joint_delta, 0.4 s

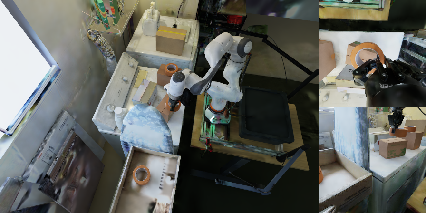R joints 79 -40 -41 -143 -29 110 53, 343 206 197, 4 2 -100, -3 100 2, 20. Camera 277 834 1257, 13 -50 -85, -97 -24 -1

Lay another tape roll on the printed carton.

R516549394514473551391480
